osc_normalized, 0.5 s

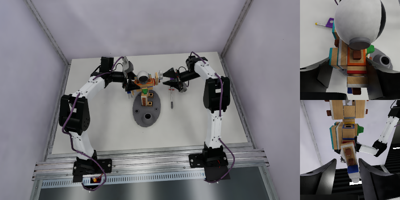R 406 -100 189, -11 94 -33, -99 -10 3, 53. L 406 48 175, 8 -95 -29, -99 -10 5, 63. Camera -179 4 974, 50 -2 -86, -6 -100 -1

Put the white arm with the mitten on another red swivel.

[0.008, -0.013, 0.004, 0.000, 0.000, 0.000, -0.10, 0.000, 0.000, 0.000, 0.000, 0.000, 0.000, 0.52]
